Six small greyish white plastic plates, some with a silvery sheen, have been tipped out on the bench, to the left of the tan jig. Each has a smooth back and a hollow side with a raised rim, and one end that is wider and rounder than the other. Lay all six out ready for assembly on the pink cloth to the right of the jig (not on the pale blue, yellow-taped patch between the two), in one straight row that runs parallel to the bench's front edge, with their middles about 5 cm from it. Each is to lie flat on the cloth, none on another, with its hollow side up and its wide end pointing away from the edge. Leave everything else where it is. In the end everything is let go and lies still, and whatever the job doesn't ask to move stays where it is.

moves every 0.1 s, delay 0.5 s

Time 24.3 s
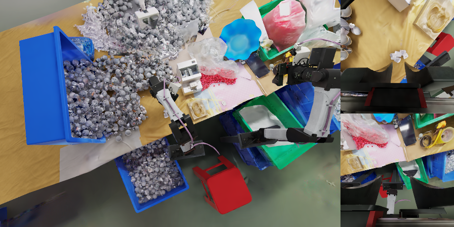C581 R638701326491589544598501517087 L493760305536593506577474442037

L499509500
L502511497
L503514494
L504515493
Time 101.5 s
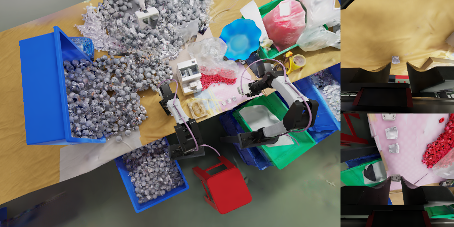C581 R623768328470595489467500594031 L501774298498600508585497553050

R498520492495499500490 L496503496498498501500
R498521491495500500490 L496502497
R498520491495500501490 L495502497
R498517491495500501490 L495501497
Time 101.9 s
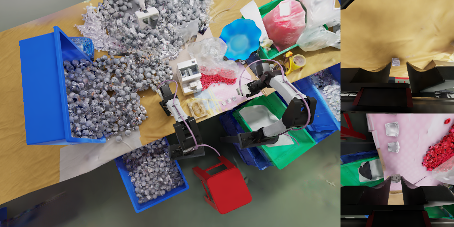C581 R623770330471595490461498592031 L501777298497600508585498553050

R498514491495500501490 L496501498
R498513492495500501490 L497500498
R498512492495500501490 L498500499
R498512492496501501490
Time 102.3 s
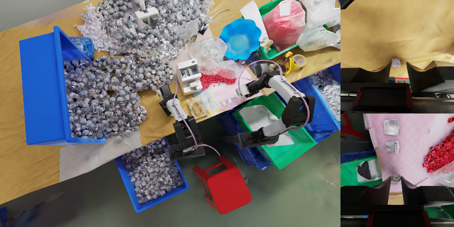C581 R623773330472595489460499592031 L501777297497600507584498554050

R498511493496501501490
R498509493496501501490
R498506495
R498502497
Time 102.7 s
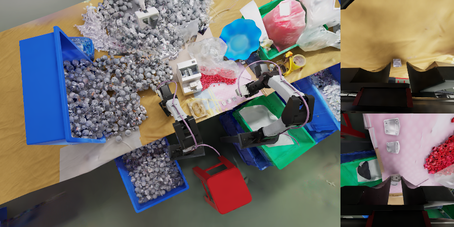C581 R623774330472595489460499592031 L500777297496600506584500554050

R498500499
hold
hold
hold
